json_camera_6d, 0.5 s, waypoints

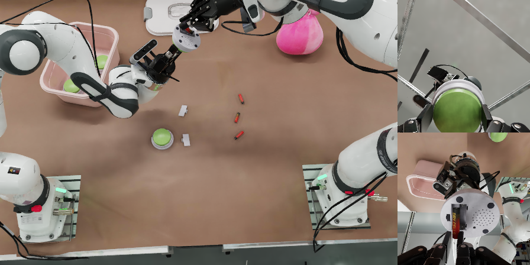R -39 -303 909, -81 28 52, 8 92 -38, 9. L -51 -262 960, 49 -37 -79, -48 64 -60, 66. Camera 1195, -1 -39 -92
{"right": {"position": [-0.039, -0.303, 0.909], "rotation": [0.584, 0.271, 0.765, 0.075, 0.920, -0.384], "gripper": 0.009}, "left": {"position": [-0.051, -0.262, 0.960], "rotation": [-0.727, -0.673, -0.135, -0.483, 0.641, -0.597], "gripper": 0.066}}

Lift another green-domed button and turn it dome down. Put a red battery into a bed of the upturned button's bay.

{"right": {"position": [-0.040, -0.304, 0.912], "rotation": [0.584, 0.274, 0.764, 0.074, 0.920, -0.386], "gripper": 0.000}, "left": {"position": [-0.051, -0.262, 0.960], "rotation": [-0.726, -0.675, -0.135, -0.484, 0.640, -0.597], "gripper": 0.026}}
